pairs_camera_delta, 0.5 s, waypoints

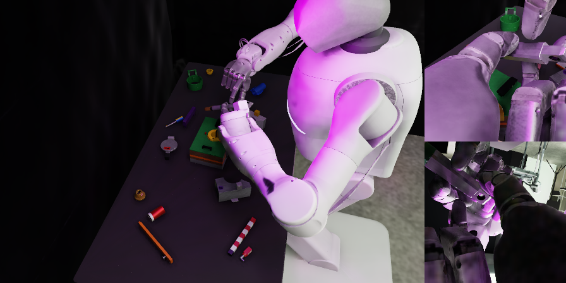R 77 -138 1177, -28 96 -2, 54 17 82, 29, tips -49 -75 200, -47 -112 199, -28 -77 98, -6 -78 91, 12 -85 82. L 54 -127 1189, -24 -78 57, 64 32 70, 11, tips -43 87 192, -44 107 193, -26 79 99, -6 81 93, 13 87 83. Camera 994, 0 -69 -72

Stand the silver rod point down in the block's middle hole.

R: position x=-4 y=+6 z=-1 rotation rx=-0.1 ry=+0.1 rz=+0.2 grip=-1 | L: position x=+0 y=+0 z=+0 rotation rx=-0.1 ry=+0.0 rz=+0.0 grip=-11 thumb thumb_x=+0 thumb_y=+0 thumb_z=+0 index index_x=+0 index_y=-1 index_z=+0
